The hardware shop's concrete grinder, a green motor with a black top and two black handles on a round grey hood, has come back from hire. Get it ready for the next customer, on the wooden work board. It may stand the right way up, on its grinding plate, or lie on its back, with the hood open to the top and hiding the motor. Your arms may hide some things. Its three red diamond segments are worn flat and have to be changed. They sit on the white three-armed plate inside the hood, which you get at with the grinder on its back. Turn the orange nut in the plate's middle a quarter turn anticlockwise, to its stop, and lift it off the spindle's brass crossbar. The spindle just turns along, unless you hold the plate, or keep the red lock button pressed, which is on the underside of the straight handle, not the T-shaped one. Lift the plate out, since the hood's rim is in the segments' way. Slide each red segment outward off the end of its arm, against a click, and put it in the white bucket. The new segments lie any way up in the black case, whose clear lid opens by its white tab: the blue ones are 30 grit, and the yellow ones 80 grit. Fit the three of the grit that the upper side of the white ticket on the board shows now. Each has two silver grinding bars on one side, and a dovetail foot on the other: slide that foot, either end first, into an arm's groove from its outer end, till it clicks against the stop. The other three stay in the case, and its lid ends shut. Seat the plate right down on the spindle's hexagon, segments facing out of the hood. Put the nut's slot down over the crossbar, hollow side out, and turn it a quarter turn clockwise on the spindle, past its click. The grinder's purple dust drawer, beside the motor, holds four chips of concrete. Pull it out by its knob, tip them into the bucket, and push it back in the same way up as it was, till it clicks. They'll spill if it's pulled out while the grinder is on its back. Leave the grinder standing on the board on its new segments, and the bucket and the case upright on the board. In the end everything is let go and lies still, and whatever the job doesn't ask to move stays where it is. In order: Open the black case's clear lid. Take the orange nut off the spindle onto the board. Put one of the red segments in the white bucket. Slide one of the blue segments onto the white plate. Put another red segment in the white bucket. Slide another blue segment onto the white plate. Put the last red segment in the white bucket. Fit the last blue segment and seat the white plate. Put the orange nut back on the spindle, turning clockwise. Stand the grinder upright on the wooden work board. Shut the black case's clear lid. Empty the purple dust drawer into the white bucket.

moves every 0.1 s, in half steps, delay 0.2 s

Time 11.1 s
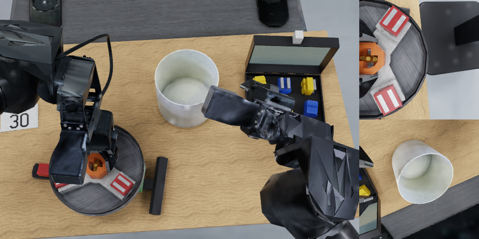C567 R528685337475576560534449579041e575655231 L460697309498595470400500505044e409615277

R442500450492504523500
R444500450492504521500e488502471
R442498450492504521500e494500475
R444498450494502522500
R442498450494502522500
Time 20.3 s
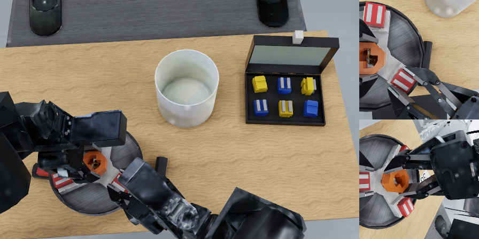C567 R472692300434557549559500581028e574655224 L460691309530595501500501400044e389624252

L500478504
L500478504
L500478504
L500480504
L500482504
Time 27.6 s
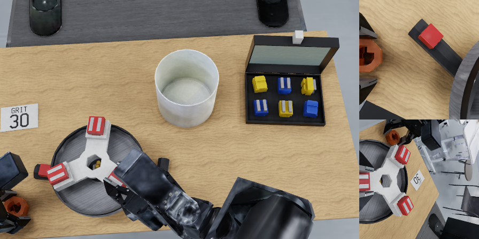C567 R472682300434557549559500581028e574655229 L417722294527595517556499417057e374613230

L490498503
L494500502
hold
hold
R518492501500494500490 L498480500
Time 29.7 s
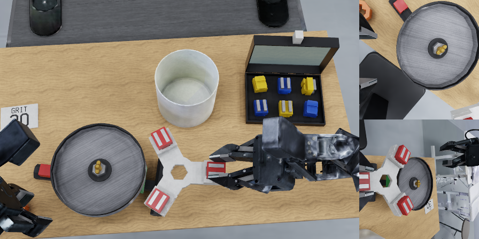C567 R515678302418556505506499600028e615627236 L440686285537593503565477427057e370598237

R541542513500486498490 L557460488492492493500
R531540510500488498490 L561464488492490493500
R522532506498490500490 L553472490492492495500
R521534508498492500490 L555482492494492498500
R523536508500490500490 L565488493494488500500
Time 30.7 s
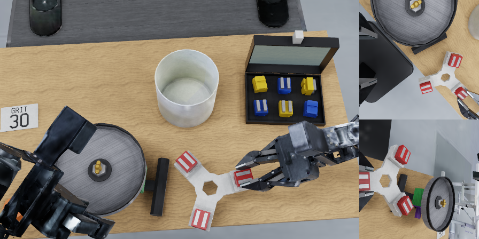C567 R529696303420557483479499598028e609631242 L469674281541591500575466444057e377605251

R518532507500494498490 L554536500501488510500
R516530507500494500490 L555538492499490508500
R512530507 L550540496499488510500
R506532506 L552546500501486512500
R504534504 L556548496501488510500
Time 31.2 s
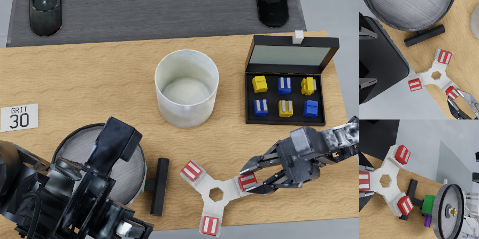C567 R532704303421557478472499596028e605635245 L482682280534594505583472452057e387614259

R506530504 L552550498501488512500
R506526504 L554550500501486514500
R506524504 L554548498501486512500
R504518504 L554548498501488512500
R506514504 L552548500501486512500
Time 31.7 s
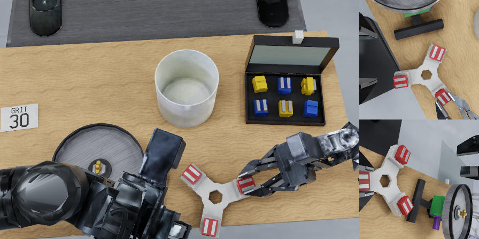C567 R532711303421557477472499596028e600638246 L496693282522597511591484463057e402626265

R506510504e488510501 L550544500501488510500
R506508504 L530530498501492508500e543510513
R504506504 L524524498502494506500e537502517
R506508502 L522524504501494508500
R506506502 L524522502502494506500
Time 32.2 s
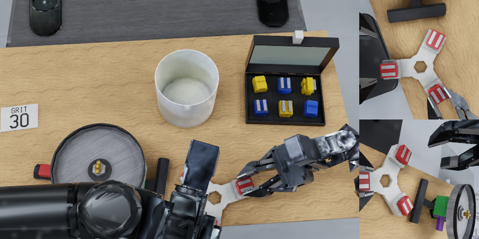C567 R532713303421557477472499596028e598640247 L507703282512598515596492472057e417634267

R506504502 L520518499502494504500
R506504504 L514516497500496504500
R506506504 L514514497500496504500e523494514
R504504502 L512512501e521490516
R504502502 L512510501502498502500
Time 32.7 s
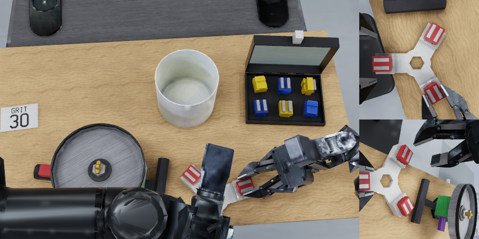C567 R532714303421557478472499596028e597641247 L512707282507598516597497477057e425635269

R504502502 L510510501
R504504502 L510510499500498504500
R504504502 L506506500
R504502502 L504502498e506494506
R504502502
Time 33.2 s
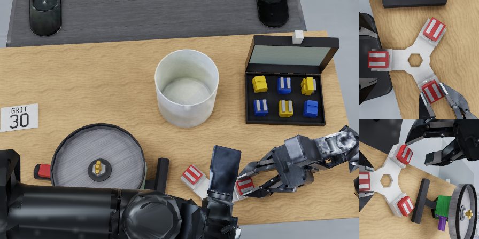C567 R532714304421557478472499596028e597641247 L514710283504598517598500479057e429635270

R504502502
R504502502
R504502502
R504502502
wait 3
L500512504
L502524506
L497530510500502500500
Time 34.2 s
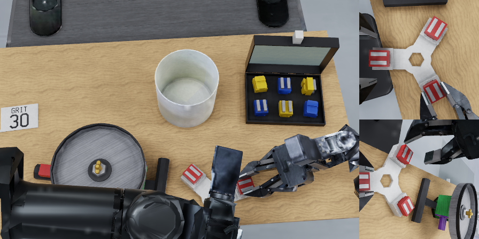C567 R532714304421557478473499596028e597641247 L515710283504599517598500479057e430634271

L497530508
L497526508
L500524506
L498524502
L496524500
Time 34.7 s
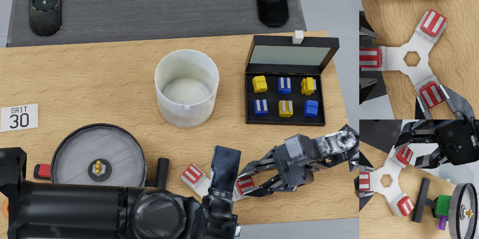C567 R532715304421557478473499596028e597641247 L515716285505598517598499478057e432635271

L498520498
L498518500
L498514500
R504500500 L498512498
R506502500 L498508498500502500460
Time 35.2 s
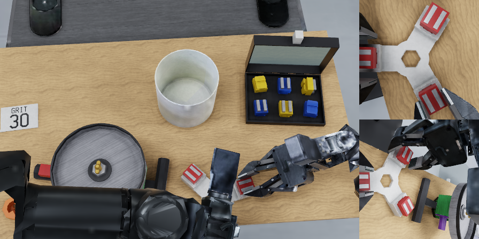C567 R532715304421557478473499596028e597641247 L515721285504598517598499478057e433636270

R508502501500504500490 L498504498500502502460
R510502501500498500490 L496502500500500502460
R512502501500490498490 L496502500500500502461
R512502505500496498490 L494502502500500502461
R508502503500508500490 L494502502500500502461
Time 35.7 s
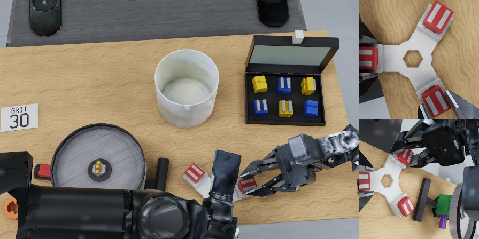C567 R534715304421557477472499596028e597641247 L516722285505599517597499477040e434636270

R514500503500504500490 L494504502
R520500503500494498490 L494504500
R520500505500496500490 L494502500
R514500505 L494502500
R508500501 L494502500
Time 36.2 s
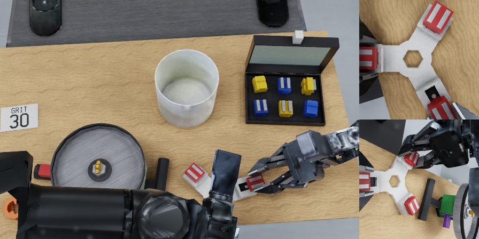C567 R538715306422558477472500596028e597640249 L516722285505599517597499477040e434636270

R508498501 L494502500
R508498501 L494502500
R512498503 L496502502
R510496505 L496502502
R507492509 L496502502e497508492
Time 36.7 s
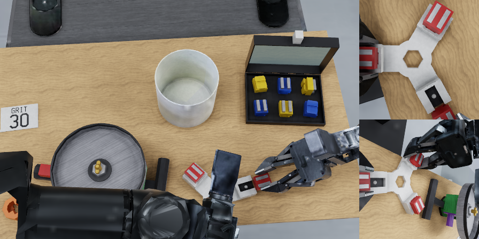C567 R542715306422558477472500596028e597640250 L515722285504599517597500477040e434636270

R502492506 L496502502e497508492
R494492504
R490492501
R490492501
R490492501
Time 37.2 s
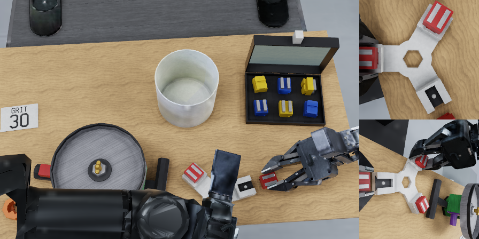C567 R545715307422558477472501596028e597639251 L515722285504599516597500477040e434637269

R490492501
R492494501
R494496502
R496498502
hold
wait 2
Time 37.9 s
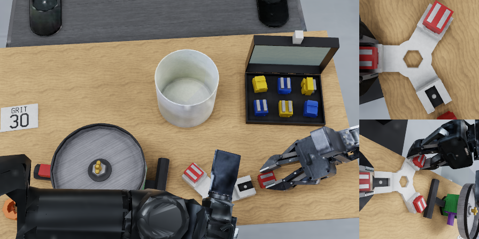C567 R544715307421557477472500596028e597639250 L515722285504599516597500477040e434637269

hold
R504480500
R508458503
R505430508500506496490
R499410512499510492490
R482400521499514488490
R470404530499520484490
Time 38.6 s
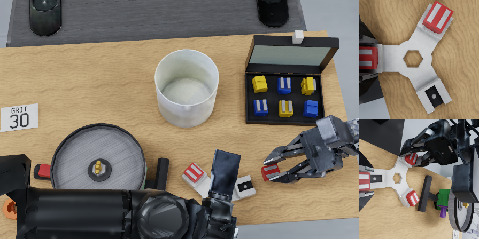C567 R544704309421558480476501597027e604635248 L515722285504599516597500477040e434637269

R457414535501522482490
R455424539501524482490
R449440544501520486490
R450458550501518486490
R457474543501516488490
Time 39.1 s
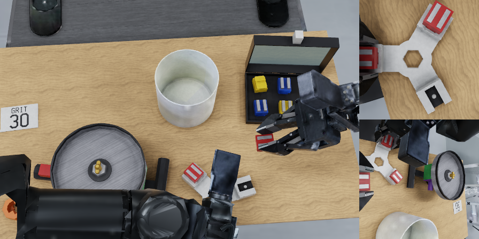C567 R536684319429570494497505600027e612626247 L515722285504599516597500477040e434637269

R453482543503514490490
R450492548501516488490
R446494550501514490490
R448494554501516490490
R452498557501518488490
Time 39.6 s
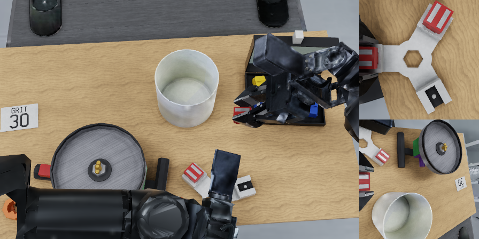C567 R525680331437577504513505599027e603630258 L515722285504599516597500477040e434637269

R448496552501516488490
R450500552499516488490
R452504555499518488490
R456504551501516488490
R472502532501510492490
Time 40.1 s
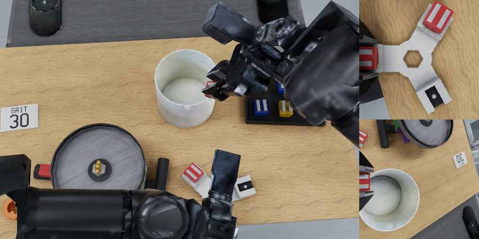C567 R513680344447584513529504596027e587632271 L515722285504599516597500477040e434637269

R478504526498508494490
R482510527499510492490
R478508524501508492490
R485506519500508494490
R491506517500506496490
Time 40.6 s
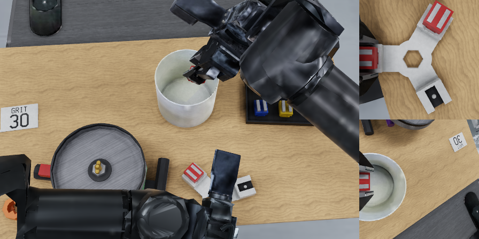C567 R505681352454587517538502592027e575631279 L515722285504599516597500477040e434637269

R491506513500504496490
R493504514500504496490
R493504512500506496490
R495504514500506496490
R493504512
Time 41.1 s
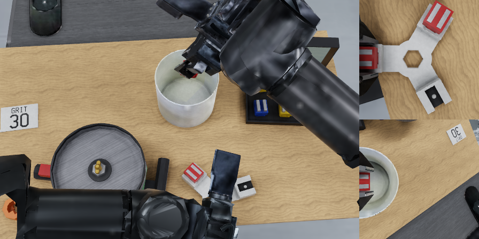C567 R502682356457588519542500591027e569630282 L515722285504599516597500477040e434637269

R497504508
R502504502
R504502500
R504502500
R504502502
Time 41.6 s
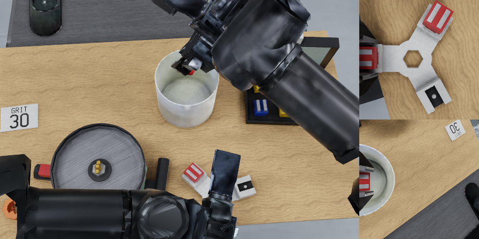C567 R500682357458589520544500590027e566630283 L515722285504599516597500477040e434637269

hold
hold
R504502500
R504502500
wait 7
R502520498
R504538496
R509562491
R509572491
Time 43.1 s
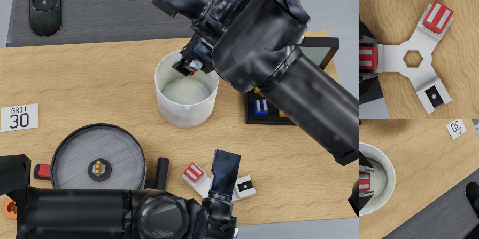C567 R501685357459589521544499590027e566631282 L515722285504599516597500477040e434637269

R509566491
R494562500
R481564509
R480552505
R482552505
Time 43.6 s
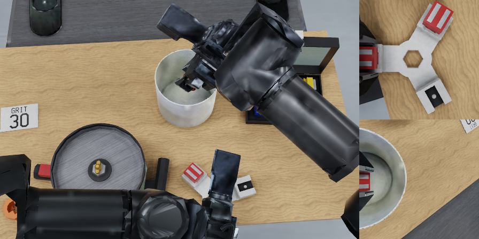C567 R501700357459589521544499590027e564635279 L515722285504599516597500477040e434637269

R475558512
R477550508e461484517
R485534507e473482518
R497512510
R498502504
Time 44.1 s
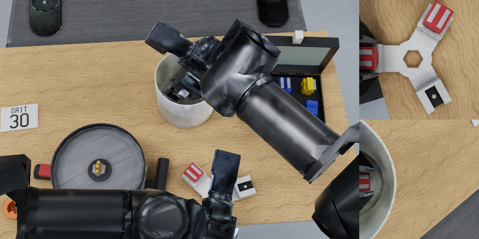C567 R496713359458589520544500590027e555634280 L515722285504599516597500477040e434637269

R498498502500500500514
R498498502500500500514
R498498502500502500512
hold
hold
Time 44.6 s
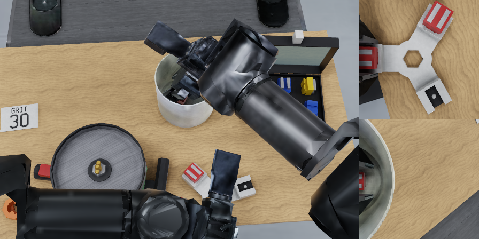C567 R496714359459589520544499590038e554633281 L515722285504599516597500477040e434637269

R496498500
R496498500
R506478494
R515458491
R529428486
R538408481
R521398493
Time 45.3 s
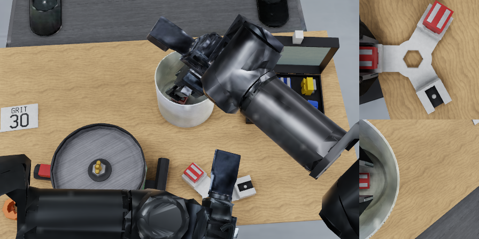C567 R498709358460589520545500589040e558633280 L515722285504599516597500477040e434637269

R498398504
R514426505508510507500
R544458501512522507500
R569496487510530507500
R565504485509530509500
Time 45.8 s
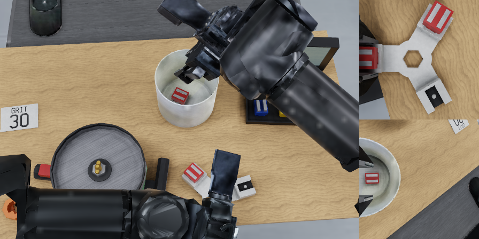C567 R504687357460588526550497587040e569632279 L515722285504599516597500477040e434637269

R551508486505520508500
R551512486507520509500
R561512488512528507500
R551516486506522506500
R549518486506522506500e516524445
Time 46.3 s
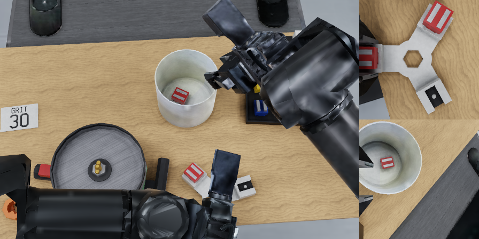C567 R520688355463582543568493573040e577642266 L515722285504599516597500477040e434637269

R559518488512526507500
R551520486508520507500
R551522486506522506500
R559522488510528507500
R549522486508522507500
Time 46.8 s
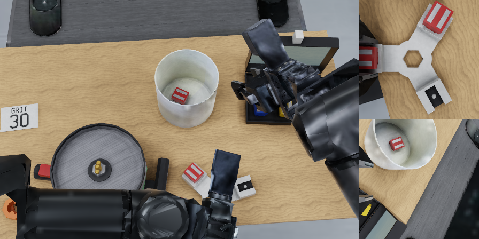C567 R533692352469577556582492557040e580649250 L515722285504599516597500477040e434637269

R549524484508522507500
R559522488512526507500
R549524486506522506500
R551524486506522506500
R561522488512528507500
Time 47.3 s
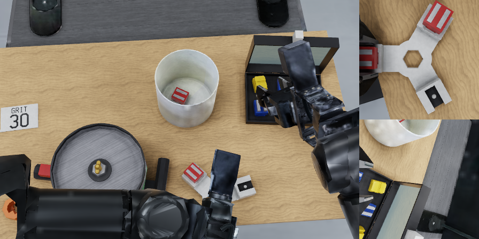C567 R547697350478570568593493537040e577653236 L515722285504599516597500477040e434637269

R551526484506522504500
R549528482504522504500e503500462
R553520490510524507500e507498464
R553528484506520504500
R531522488502512502500
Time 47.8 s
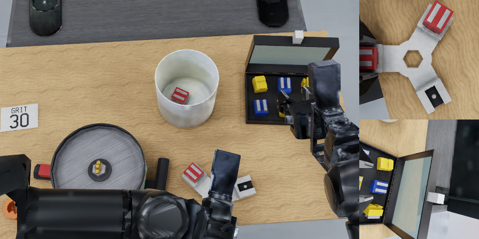C567 R560701348490563577598495517040e575655226 L515722285504599516597500477040e434637269

R523514492502510504500
R525512494504512504500e511496487
R527516492504512502500e517494487
R523514492502508500500
R515512493500506502500
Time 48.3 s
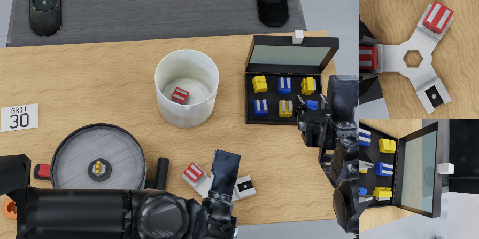C567 R568704346498559581600498504040e575655220 L515722285504599516597500477040e434637269

R514510495502506502500
R514510495502506502500e514496495
R517512493502506502500e518494495
R514508495502504500500
R506510494
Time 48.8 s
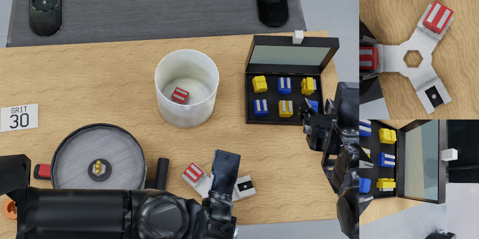C567 R572706345502557582600499498040e577654219 L515722285504599516597500477040e434637269

R502506498
hold
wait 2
R498500498500506502500
R498498498500512502500
R494500500500518500500
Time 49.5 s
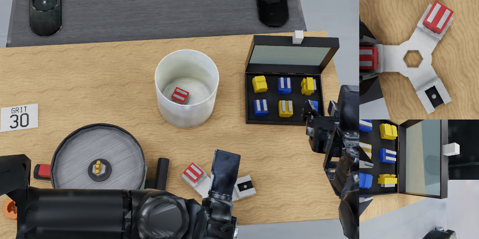C567 R573707345503557582600499496040e577654218 L515722285504599516597500477040e434637269

R494502502500522500500e483506507
R493526518500512502500e500502526
R500552532
R502540522
R501522514
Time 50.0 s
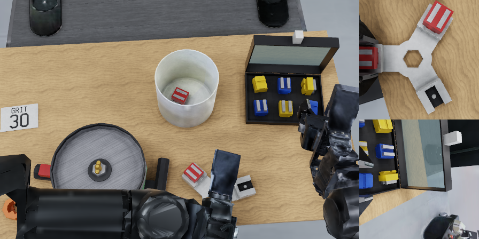C567 R573710346514557581599500483040e574655220 L515722285504599516597500477040e434637269

R499516514e517496519
R501514510e523494518
R504508506
R500502504
hold
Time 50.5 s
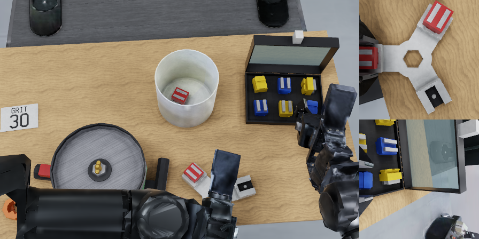C567 R573716349513558581599500483040e576655225 L515722285504599516597500477040e434637269

R500500502500500500460
R500500502500500500460
R500500502500500500473
R500500500500500500474
R498500500500500500474
